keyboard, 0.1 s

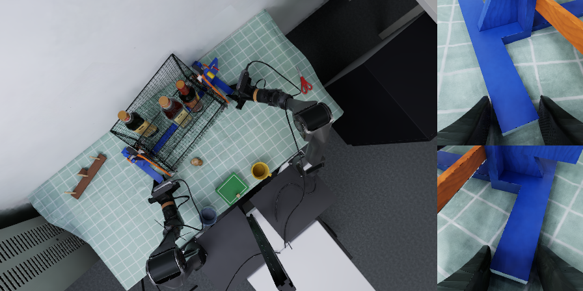R 52 1070 281, -74 62 25, 33 1 94, 38. L -259 1067 -111, -40 62 67, 86 1 51, 38. Camera 1085, 0 100 4, 100 0 0

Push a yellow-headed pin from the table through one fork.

R> d2 s3 e1 x38 L> a4 w2 e1 x38
